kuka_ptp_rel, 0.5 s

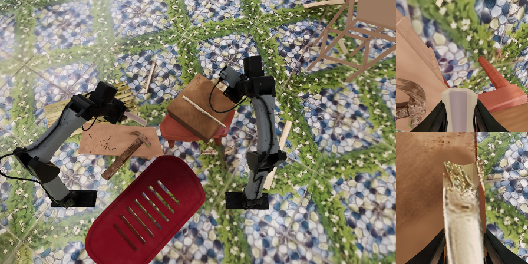R joints 7 121 138 -82 -20 -41, 461 -306 424, 35 40 -85, 79 -61 4, 35. L joints -33 117 114 -66 5 -96, 388 154 333, 24 -27 -93, 84 -43 34, 29. Camera 57 -181 1199, 27 0 -96, 1 -100 0

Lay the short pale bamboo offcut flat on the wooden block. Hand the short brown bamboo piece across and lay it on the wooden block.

R: PTP_REL {A1 0.20, A2 0.02, A3 -0.55, A4 0.43, A5 0.09, A6 0.16}
R: GRIP(0.0)
L: PTP_REL {A1 0.04, A2 0.04, A3 -0.08, A4 0.04, A5 -0.04, A6 0.10}
L: GRIP(0.0)
